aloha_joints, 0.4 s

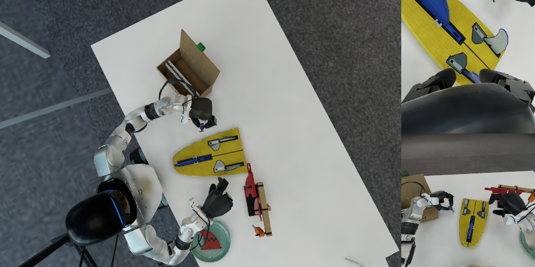R joints -7 -47 18 -39 -35 25 14, 297 -95 146, 27 55 -79, 75 39 53, 30, tips -23 62 122, -24 106 122, -53 48 55. L joints -28 35 -7 15 21 -12 -44, 336 131 98, -28 -57 -77, 80 -58 14, 16, tips 23 69 120, 27 102 117, 58 47 55. Camera 298 64 1049, 2 4 -100, 92 -40 0
[-0.488, 0.607, -0.118, 0.259, 0.369, -0.202, -0.760, 0.17, 0.023, 0.069, 0.120, 0.027, 0.102, 0.117, 0.058, 0.047, 0.055, -0.117, -0.814, 0.312, -0.684, -0.603, 0.436, 0.243, 0.32, -0.023, 0.062, 0.122, -0.024, 0.106, 0.122, -0.053, 0.048, 0.055]

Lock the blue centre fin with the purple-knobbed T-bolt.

[-0.488, 0.607, -0.117, 0.259, 0.369, -0.202, -0.760, 0.00, 0.023, 0.069, 0.120, 0.027, 0.103, 0.117, 0.058, 0.047, 0.055, -0.026, -0.680, 0.231, -0.783, -0.795, 0.651, 0.168, 0.38, -0.023, 0.062, 0.122, -0.023, 0.105, 0.122, -0.053, 0.048, 0.055]
